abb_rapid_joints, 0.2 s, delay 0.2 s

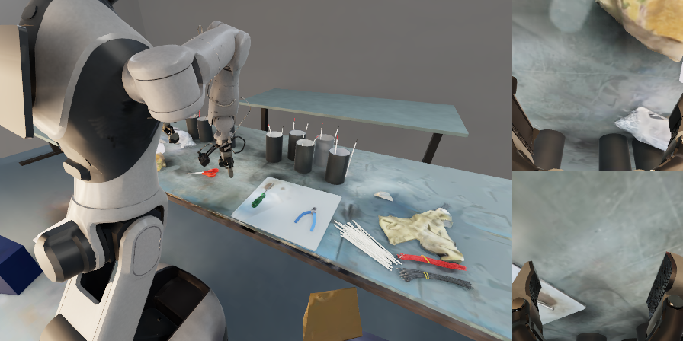R joints -155 101 112 -85 -39 -30 4, 377 -55 65, 0 -2 -100, 59 81 -1, 100. L joints -35 -42 66 -101 134 -25 35, 370 340 136, 0 0 -100, -8 100 0, 120. Camera -315 -642 592, 73 46 -50, 52 -85 -1
T_ROB_R: MoveAbsJ [-155.1,100.9,112.0,-84.7,-39.1,-30.0,4.0], vmax, fine, tool0;
T_ROB_R: g_MoveTo 100.2;
T_ROB_L: MoveAbsJ [-35.0,-42.3,65.5,-100.6,133.6,-24.8,35.0], vmax, fine, tool0;
T_ROB_L: g_MoveTo 120.3;

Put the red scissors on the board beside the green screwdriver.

T_ROB_R: MoveAbsJ [-169.4,111.3,119.0,-55.4,-13.6,-42.0,22.1], vmax, fine, tool0;
T_ROB_R: g_MoveTo 101.8;
T_ROB_L: g_MoveTo 120.6;
